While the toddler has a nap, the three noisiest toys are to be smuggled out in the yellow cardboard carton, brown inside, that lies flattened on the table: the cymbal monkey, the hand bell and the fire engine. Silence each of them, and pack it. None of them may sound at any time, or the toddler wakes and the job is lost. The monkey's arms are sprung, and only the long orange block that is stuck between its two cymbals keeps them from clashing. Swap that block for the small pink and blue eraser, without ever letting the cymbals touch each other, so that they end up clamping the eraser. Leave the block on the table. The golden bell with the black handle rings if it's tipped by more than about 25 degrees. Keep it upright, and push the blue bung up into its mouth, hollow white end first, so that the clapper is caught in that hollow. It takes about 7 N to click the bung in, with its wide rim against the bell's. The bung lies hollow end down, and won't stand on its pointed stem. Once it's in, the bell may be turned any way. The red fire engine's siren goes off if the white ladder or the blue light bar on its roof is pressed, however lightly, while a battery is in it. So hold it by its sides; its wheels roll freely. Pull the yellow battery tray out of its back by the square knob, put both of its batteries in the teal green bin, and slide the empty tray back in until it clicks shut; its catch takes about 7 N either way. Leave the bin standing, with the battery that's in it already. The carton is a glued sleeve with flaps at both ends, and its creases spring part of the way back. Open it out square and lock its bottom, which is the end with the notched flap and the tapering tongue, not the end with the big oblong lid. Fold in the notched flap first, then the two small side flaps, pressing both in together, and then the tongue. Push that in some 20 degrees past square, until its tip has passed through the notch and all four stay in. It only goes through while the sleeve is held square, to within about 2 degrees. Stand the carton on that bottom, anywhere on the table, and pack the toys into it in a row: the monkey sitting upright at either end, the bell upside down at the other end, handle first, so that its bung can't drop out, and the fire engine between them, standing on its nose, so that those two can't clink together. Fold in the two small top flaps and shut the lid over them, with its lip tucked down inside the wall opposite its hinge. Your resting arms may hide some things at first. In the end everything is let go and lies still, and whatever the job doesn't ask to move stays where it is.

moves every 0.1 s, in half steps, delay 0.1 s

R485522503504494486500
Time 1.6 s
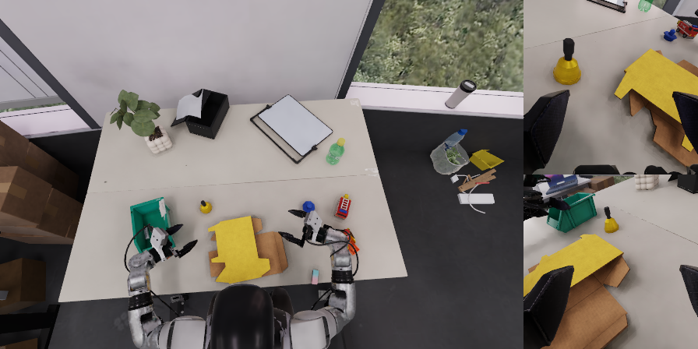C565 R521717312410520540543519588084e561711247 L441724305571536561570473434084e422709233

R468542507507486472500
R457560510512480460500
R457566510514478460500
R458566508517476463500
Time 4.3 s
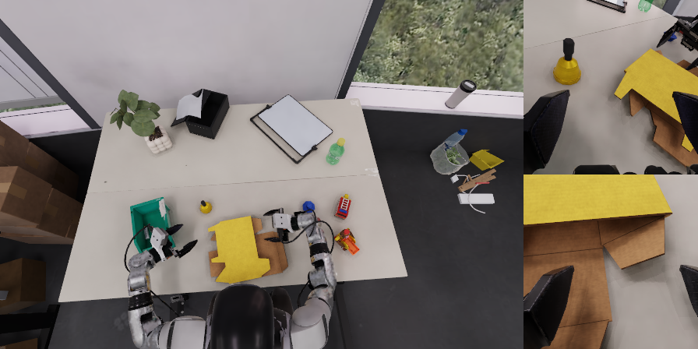C565 R504741313415552502497491600084e548708266 L441724305571536561570473434084e422709233

R446528505
R457522503
R459514504
R455510502
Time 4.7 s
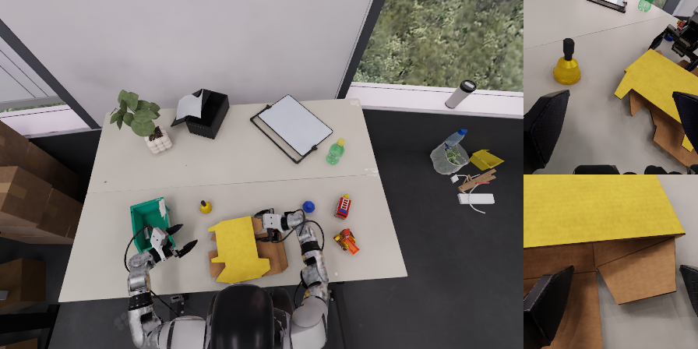C565 R495745313414552501496491600084e543709268 L441724305571536561570473434084e422709233

R457510503
R469506493496498500486
R485502489492498498486
R495498485489500498478 L511494490503510511500
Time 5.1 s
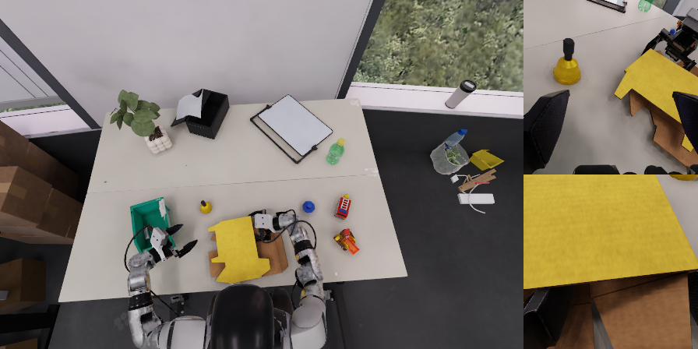C565 R489746313415552500496492600074e540709269 L441724305571536561570473434084e422708232

R494496483488500500485 L521490480507518520500
R495494481488500500478 L527492470507526527500
R495492481487498502485 L529496466506528529500
R495492481492498502478 L529500462507530527500
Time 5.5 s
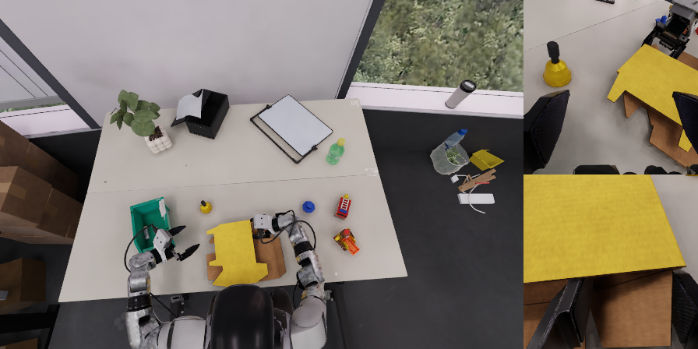C565 R489745311416553497496498600047e541710268 L445722301573542554565483426084e421707231

R495494481495500501484 L530504460505532526500
R496496479496500500475 L530506457506534522500
R498500480496502500480 L528506456504536521500
R498502480494502499472 L523506458505536515500
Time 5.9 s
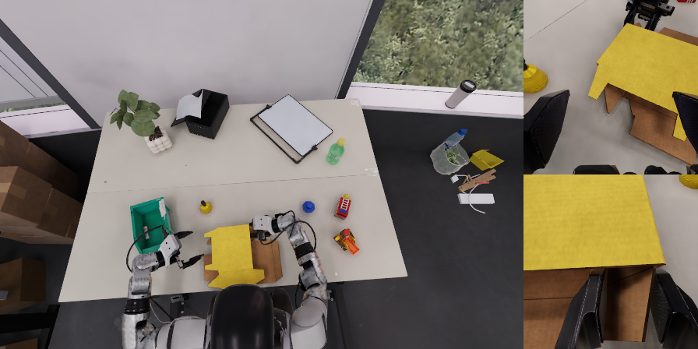C565 R488742308414552495493499600025e543711267 L450722294576551541551494414084e419704229

R501504482495504497478e519502488 L519506460505538512500
R504510489496506495485e517500491 L512506463501538505500
R507516492495506497500 L509506466498540503500
R516516493495504497500 L503504479499526502500e487476511
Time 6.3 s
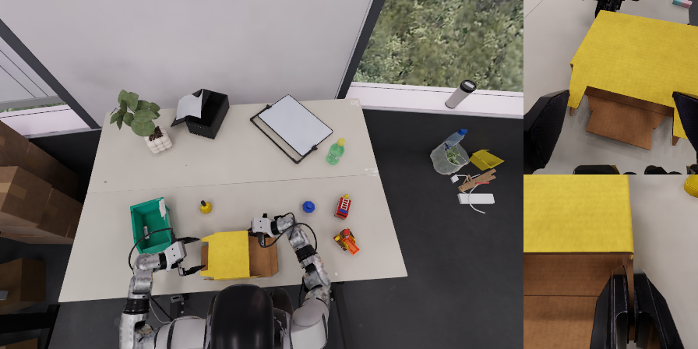C565 R487740306414551495494499600002e545711265 L454723287581554524529498404084e418702229

R524516491495502497500 L499504490499512502500e486472504
R528516491495502497498
R530516492493504496498
R527514493492504498498
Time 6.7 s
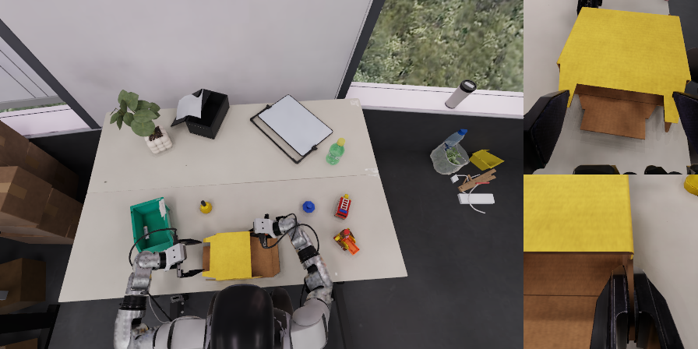C565 R489740306414551496493498600002e547711264 L454723285582555516520499402084e416699230

R527516493492504498498
R527516493492504498498 Le492480498
R527516493493504496498 Le491478499
R520516493493504496498
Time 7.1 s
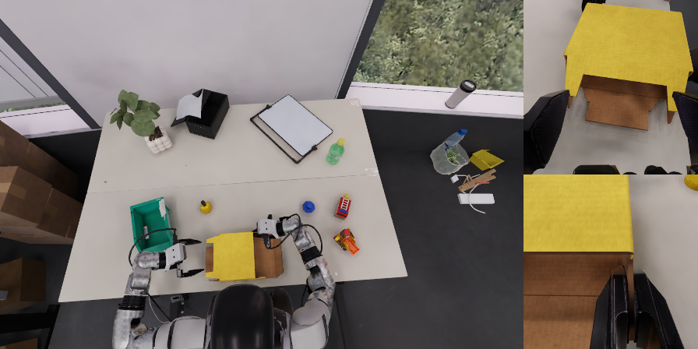C565 R492740305414551495493498600002e548711264 L454723285582555516521498402084e416698230

R515516495493504496498
R512516495495504497498
R512516495495504497498
R512516495493504496498
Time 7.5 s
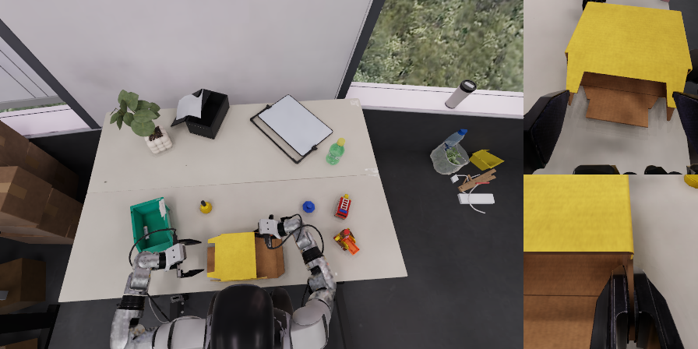C565 R493740305414551495493498600002e549711263 L454723285582555516521498402084e415696230

R512516495493504496498
R509514496493504496498
R509514496495504497498
R509514496495504497498
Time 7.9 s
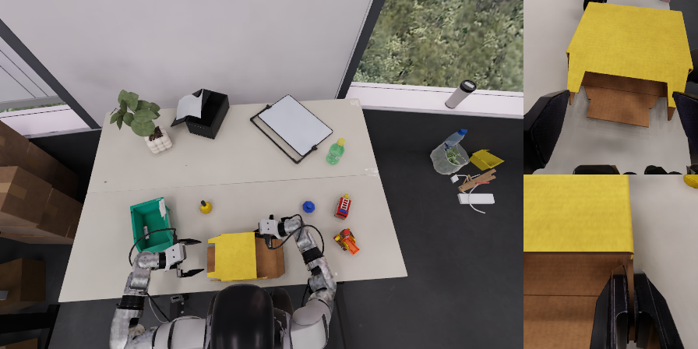C565 R493740305414551496494498600002e549711263 L454723285582555517521498402084e415696230

R509512496495502497498
R509514496495502497498
R509514496495502497498
R506512497495502497498
R506512497495502497498
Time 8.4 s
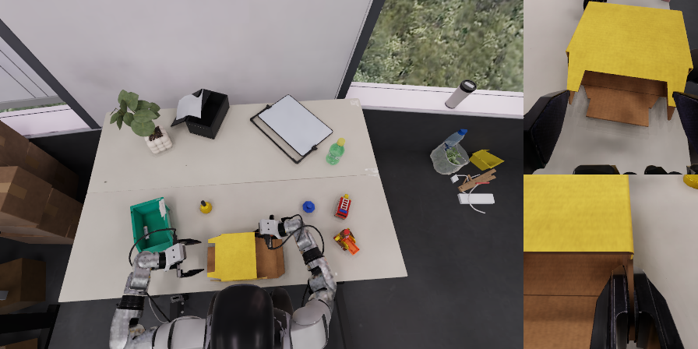C565 R493740305414551496494498600002e549711263 L454723285582555517521498402084e415696230

R506512497495502497498
R506512497495502497498
R506512497495502497498
R506512497495502497498
R506512497495502497498
R506512497
R505512496495502497498
R505512496
R505508496495502497498 L520500502499498502500
R504508498493502496498 L539498504500498504500
R505510499493504496498 L557506501
R505510499495502497498 L563514502
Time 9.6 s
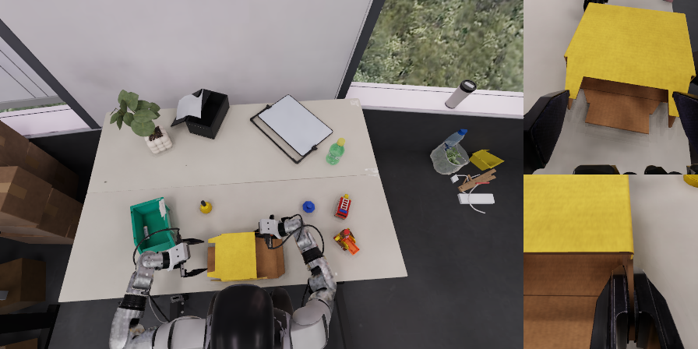C565 R493740305414551495494499600002e549711263 L457723286581556517522498403084e415696231

R505510499 L547538499
R505510499 L524558498
R504510498 L520554498
R504510498 L527540502
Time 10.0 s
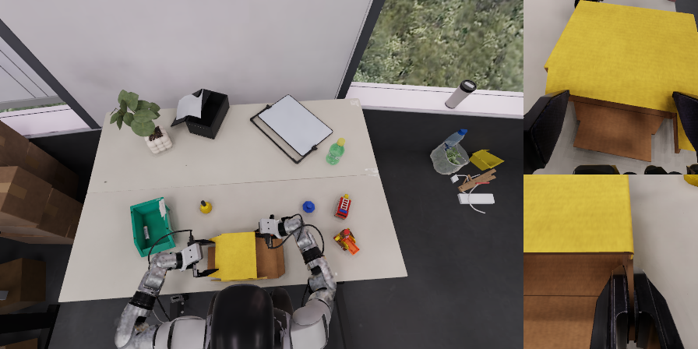C565 R493740305414551495494499600002e549711263 L465729286581556517522497403084e417699232

R504510498 L495534509
R504510498 L460532513
R502510497 L437528516
R502510497 L447528539
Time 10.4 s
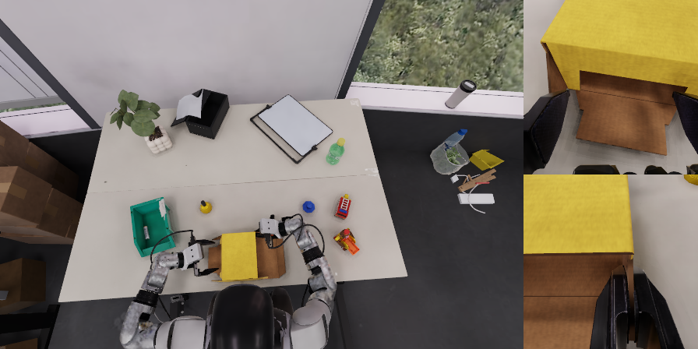C565 R493740305414551495494500600002e549710263 L462735287580557517523497403084e418702234

R502510497 L459530557
R502510497e508494502 L468534562
R502510497e508494502 L509534533
R502510497 L550526510
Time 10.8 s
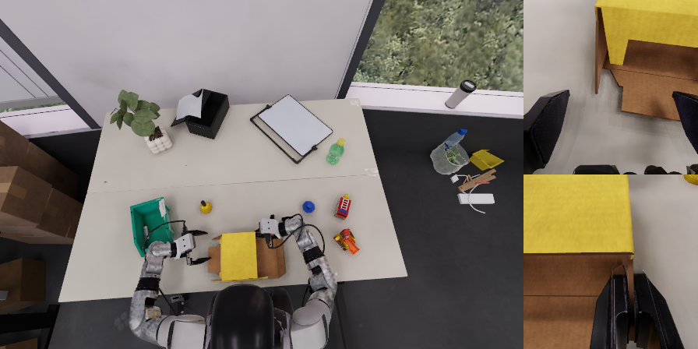C565 R494740305414551495494500600002e549710263 L456739297581556518523499403084e421706242

R501508498 L558516499
R501508498 L546508473
R501508498 L530506448
R501508498 L533502440
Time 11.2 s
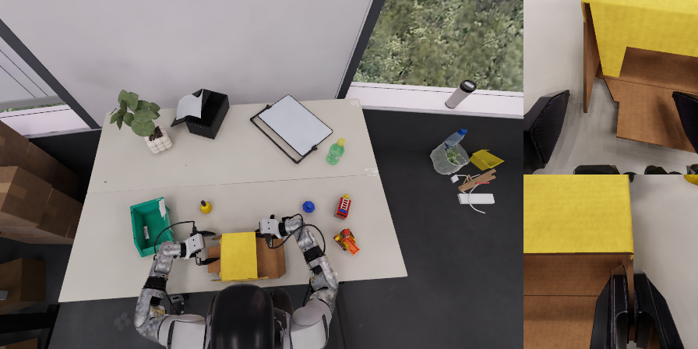C565 R494740305414551495494500600002e550710264 L463743294580557517523497403084e422708241

R501508498 L536490454505502499500
R501508498 L502484473
R501508498 L465478484504506498500
R501508498 L438476499
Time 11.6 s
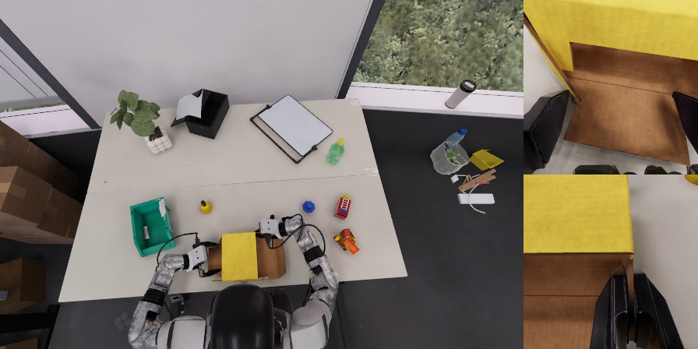C565 R494740305414551495494500600002e550709264 L464743287580558517523497403084e421706233

R503508499 L426478503
R501508498 L451486473
R501508498 L473492447
R501508498 L492492430
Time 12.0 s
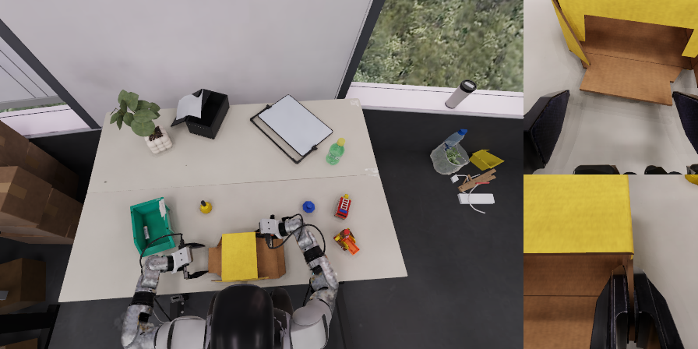C565 R494740305414551495494500600002e550709264 L453741283580557517523497403084e418702231

R501508498 L498486436505502499500e493466445
R501508498 L529494466507502500500e498482468
R501508498 L562502492506502497500
R501508498 L561506503
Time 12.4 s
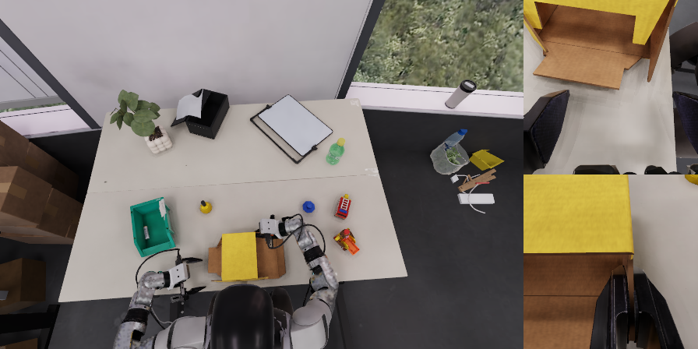C565 R494740305414551495494500600002e550709264 L454741274580557518523498403084e417698222

R501508498 L533510524
R501508498 L509510552
R501508498 L507510560
R501508498 L509514547
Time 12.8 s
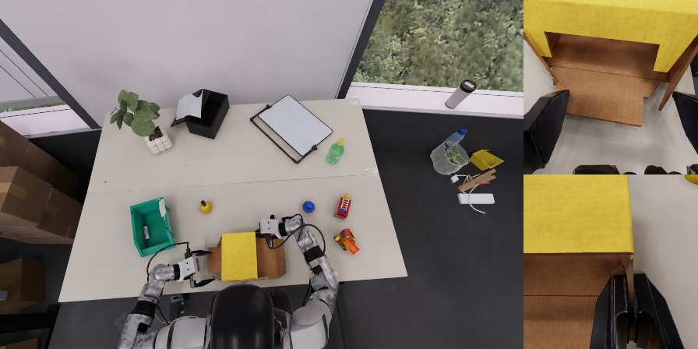C565 R494740305414551495494500600002e550709264 L460741281581555519522500402084e418702227

R501508498 L524512523495508501500
R501508498 L536512510496516502500
R501508498 L545512498496520502500
R501508498 L549512496497522501500
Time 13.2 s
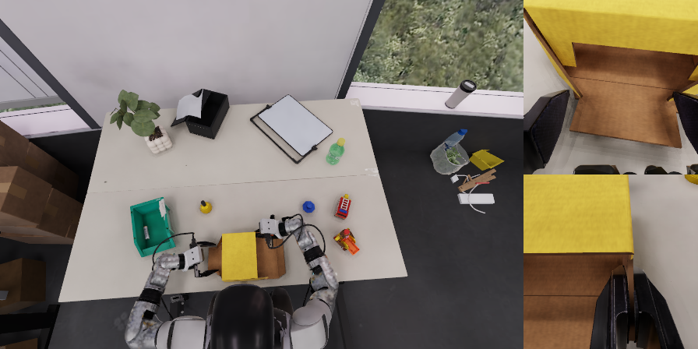C565 R494740305414551495494500600002e550709264 L464742287581556515518500402084e420705234

R501508498 L505504491495508504500
R501508498 L463494492496496507500
R501508498 L440486495497488510500
R501508498 L457482503501490505500
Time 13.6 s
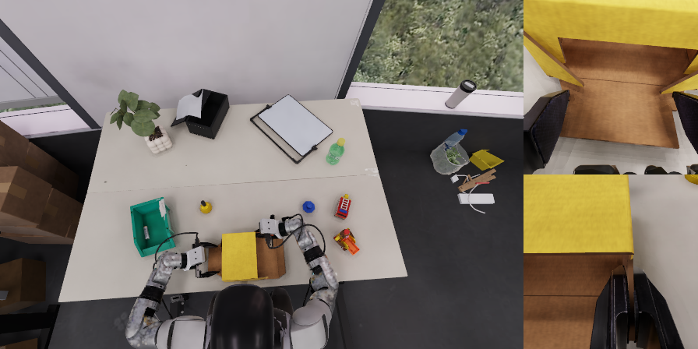C565 R494740305414551495494500600002e550709264 L462743285580560511516497401084e419704235

R501508498 L466486503502494504460
R501508498 L471488502502496504460
R501508498 L468490502501496505460
R501508498 L474492501501498505479
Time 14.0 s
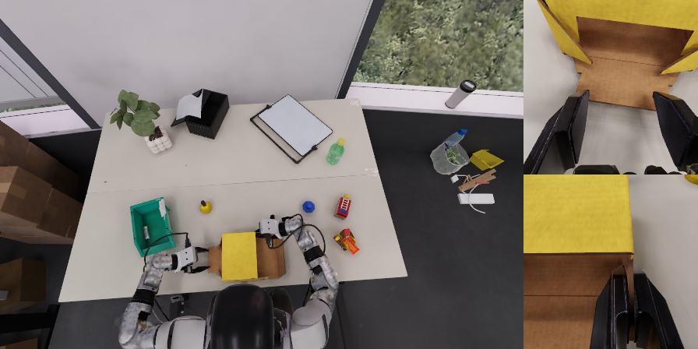C565 R494740305414551495494500600002e550709264 L455741285577562515520498402045e417701233

R501508498 L478494501500498504491
R501508498 L483496502
R501508498 L484496500501498503500
R501508498 L484496500
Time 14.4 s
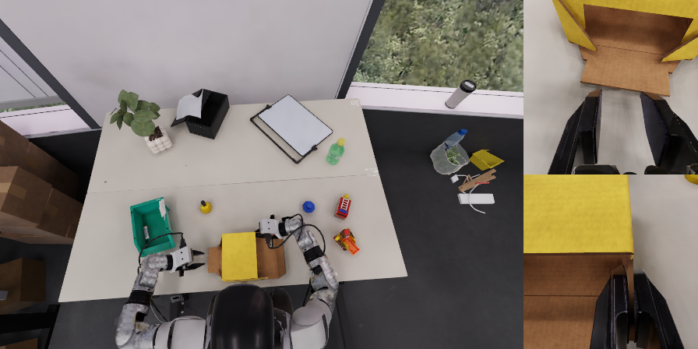C565 R494740305414551495494500600002e550709264 L451741285575565515522498402030e417699233

R501508498 L484494500500500504500
R501508498 L487494502
R501508498 L495496501
R501508498
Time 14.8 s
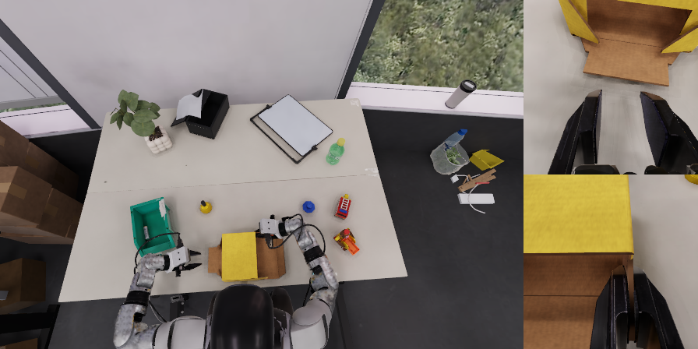C565 R494740305414551495494500600002e550709264 L449740285573566515522498402030e416698232

R501508498
R501508498
R501508498
R501508498
R501508498
R501508498
R501508498
R501508498
R501508498
R501508498
R501508498
R501508498 L501514498
R501508498 L504528498
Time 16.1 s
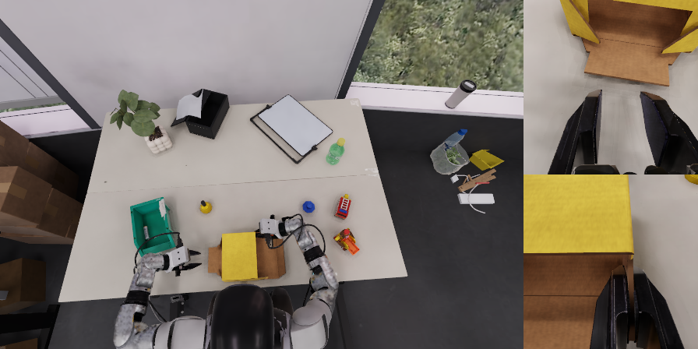C565 R494740305414551495494500600002e550709264 L449740285573566515522498403030e416699233

R501508498 L504540498501500498500
R501508498 L503544495
R501508498 L509532496
R501508498 L518520497
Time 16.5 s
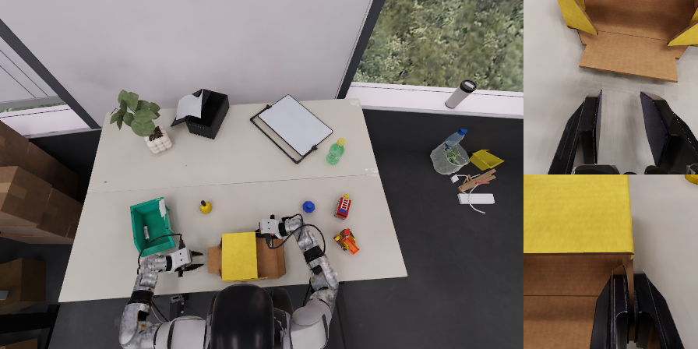C565 R494740305414551495494500600002e550709264 L450745285575565516522498402030e418702233

R501508498 L534510497
R501508498 L548506498
R501508498 L540490498
R501508498 L530478497
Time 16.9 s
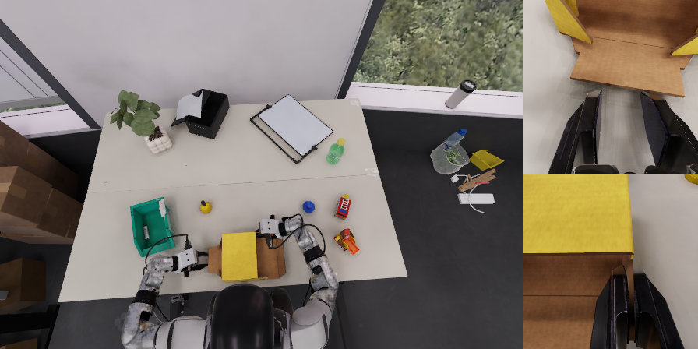C565 R494740305414551495494500600002e550709264 L455746285574565516522499403030e418703233

R501508498 L532468498
R501508498 L533466499
R501508498 L545470498
R501508498 L549476499
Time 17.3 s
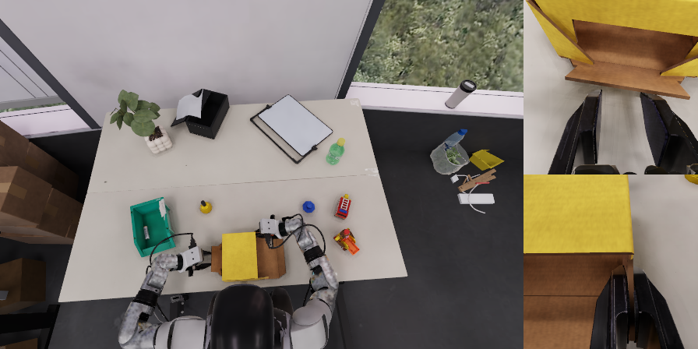C565 R494740305414552495494500600002e550709264 L460741285573566515522498402030e418701233

R501508498 L551488500
R501508498 L554496499
R501508498 L551504500
R501510498 L548510498
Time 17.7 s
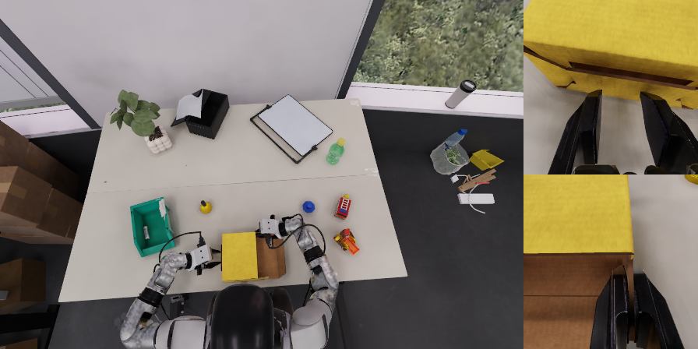C565 R494740305414552495494500600002e550709264 L468739286573566516522498403030e418702235

R499510497 L542512499
R499508497 L540510498
R498508499 L525508496
R498508499 L516504496
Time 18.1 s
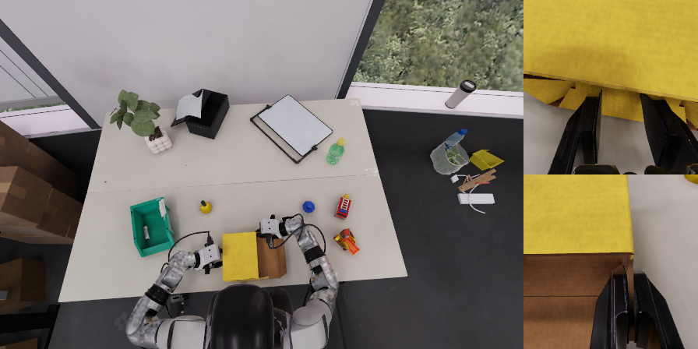C565 R494740305415552495494500600002e550709264 L473740287573566516523498403030e420704237

R498508499 L481496493501504498470
R498508499 L452488491499504497470
R498506499 L432482493501500498484
R498506499 L453484498
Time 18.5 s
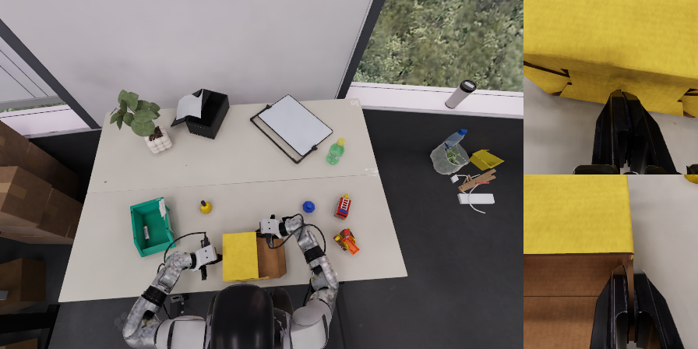C565 R494740305415552495494500600002e550709264 L468740286573566515522498402000e418703236

R498508499 L462482501
R498508499 L467480501
R499508497 L464482498
R498508499 L470484499
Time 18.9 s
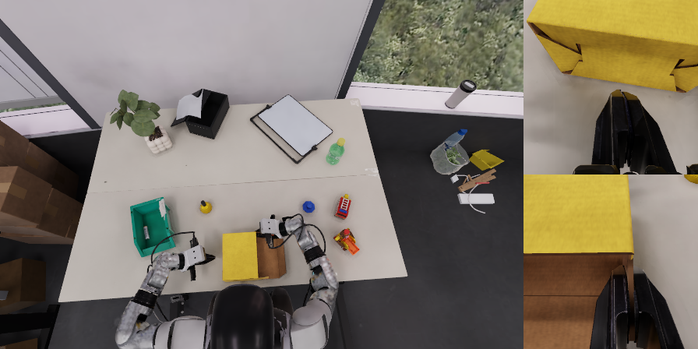C565 R494740305415552495494500600002e550709264 L461737285574566516522498402000e416699233

R498506499 L477488500
R499508497 L481490501
R499508497 L482494499
R498508499 L483494497
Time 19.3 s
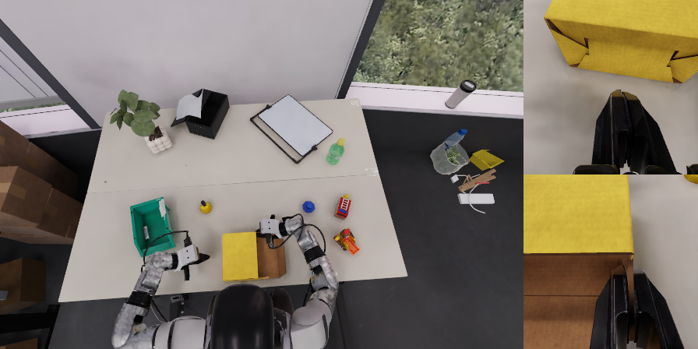C565 R494740305415552495494500600002e550709264 L457734285574565516522499402000e416697232

R498508499 L482494499
R499508497 L484494500
R498508499 L488498500
R498506499 L494500499
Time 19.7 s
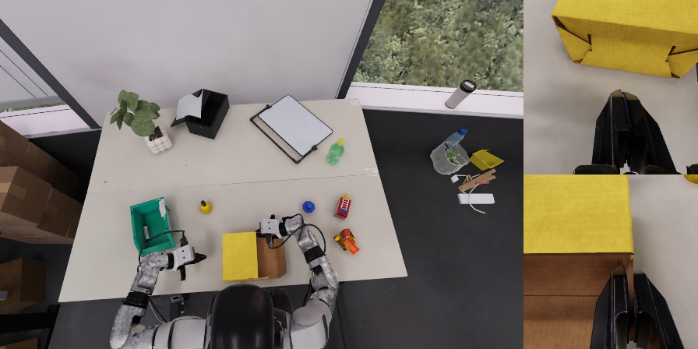C565 R494740305415552495494500600002e550709264 L455733285574565516522499402000e415696232

R498508499 L497502498
R499508497 L497502498
R499508497
R498508499
R498508499
R499508497
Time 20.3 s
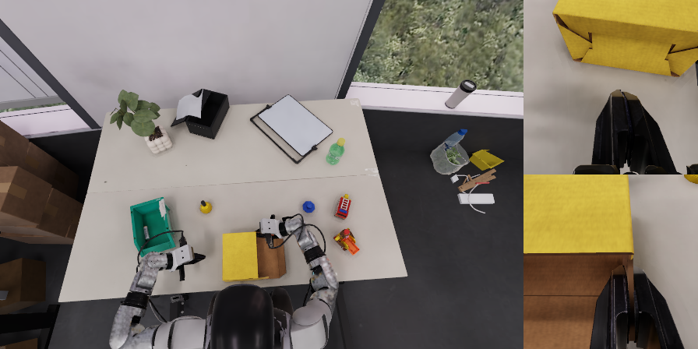C565 R494740305415552495494500600002e550709264 L454733285574565516522499402000e415696232

R498506499
R498508499
R499508497
R498508499
R498508499
R498496499 L493488500
R498484499 L483476502499498497500
R493468505507492492498 L476466505500496496500
R487454514520480486498 L475464506501496494500
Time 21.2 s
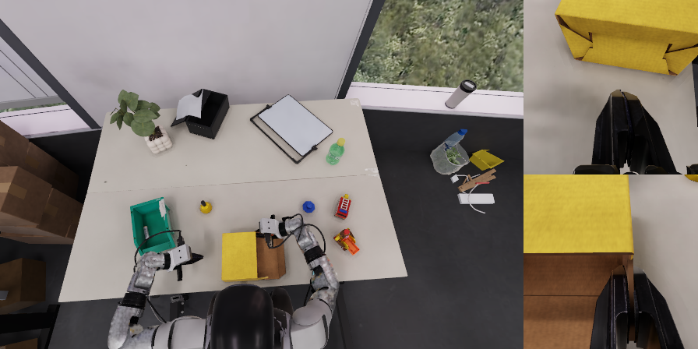C565 R494739305415553495495502600002e550708264 L452731285574565516523498403000e415694231

R481440521529472482498 L477462507503496495500
R474430520532468484498 L477462507503496495500
R474432517532470481498 L479460508
R473434514532470481498 L481460509502496497500
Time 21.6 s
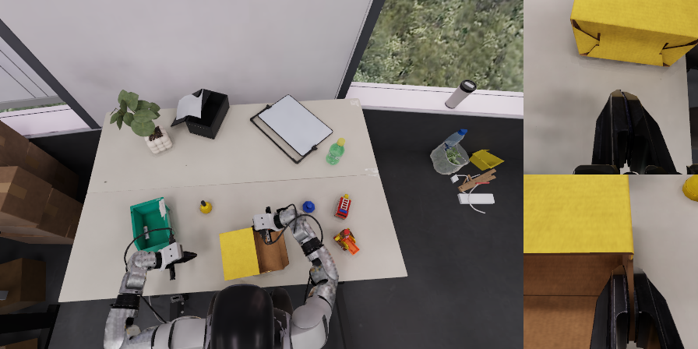C565 R492731308424564491480489597002e549703271 L448725286576563518525498403000e414691231

R472438512532468481498 L482460510502496497500e494468503
R471438511532468481498e483440537 L484458511502496497500e494466503
R468442507533466482498e481438533 L491456516503496495500
R467446501531466483498 L496456519502494492500
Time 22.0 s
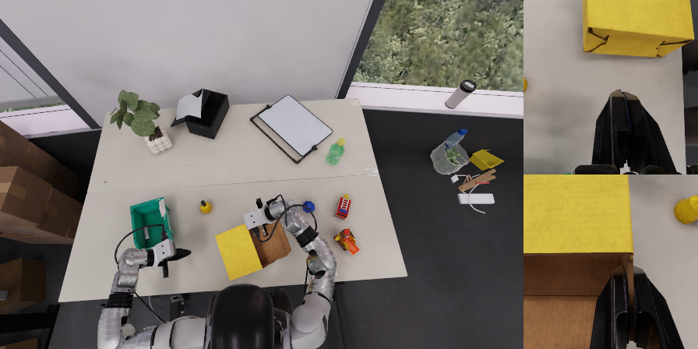C565 R489722311435576492461477589002e546694277 L445718287576562519526498403000e413687231

R465448500530468485498 L501458519501494494500
R466450499530468485498 L504458521502494497500
R469454501532468481498 L508460521502496497500
R469456498532468481498e473442514 L513462521502496497500e498470515
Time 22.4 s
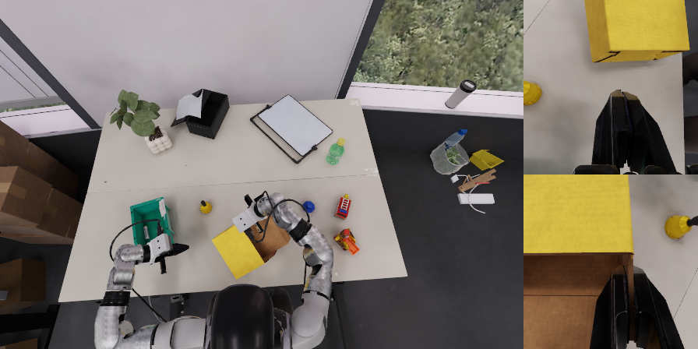C565 R484715311446584494443469576002e542685281 L445711290577560522528498404000e412683233

R469462498532468481498e474442513 L517464522500494496500e500470516
R469470493529468482498 L520466521499494495500
R465474489528466484498 L520468521500494493500
R468474488531466483498 L519468523501496494500
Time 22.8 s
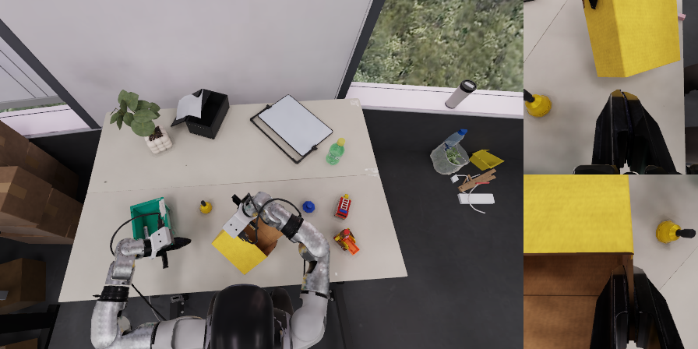C565 R480710311458591501426466558002e537677283 L448704294578558524530499405000e412679236

R471478490533468482498 L511482516
R470482487533466482498e475454499 L505492507
R469486486534466481498e475452499
R472496481530466480498 L498498503
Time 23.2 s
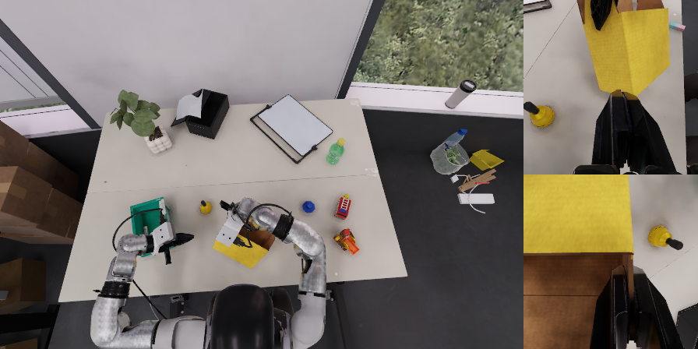C565 R476708310469594512413467537002e533672284 L450701296579556524530498405000e412677238

R473502479527468481498 L497498505
R473500482532468481498 L497498505
R475504483532468481498
R475508483532468481498
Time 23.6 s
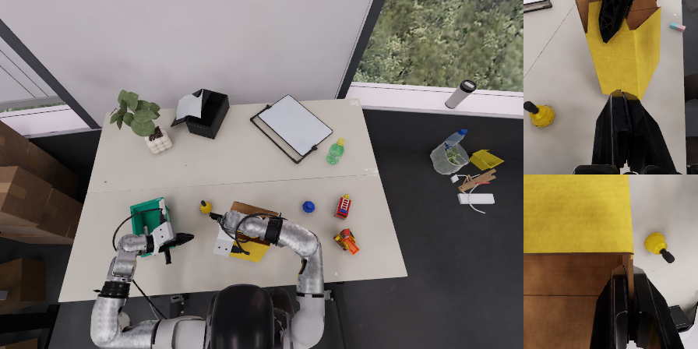C565 R473710306478595522404475515002e529668284 L451701296579556524530498405000e412677238

R475512483532468481498e474474494
R477514484533468482498e472474493
R484524484533468480498
R485528482529470482498
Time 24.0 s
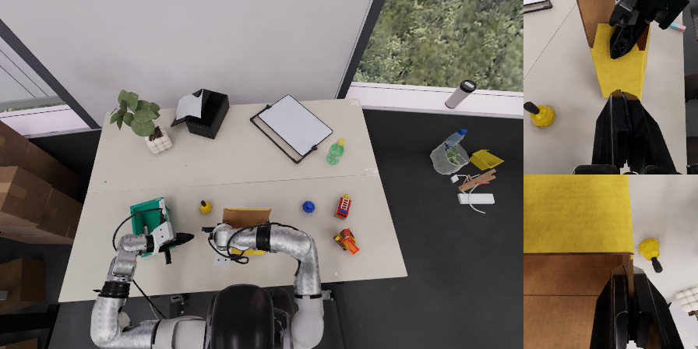C565 R471715303485592535401486494002e524665283 L451701296579556524530498405000e412677238

R487514490522478490498
R488508493520482493498
R487506495518484492498
R487506495517484494498
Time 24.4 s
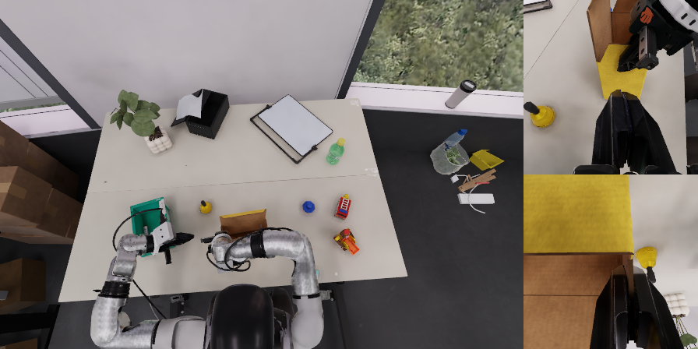C565 R470720300488589544402496481002e521666283 L451701296579556524530498405000e412677238

R489504496515486495498 Le501490498
R489502498514488496498e482488494 Le501490498
R488504497509490496498e484490495
R489506498505494499498
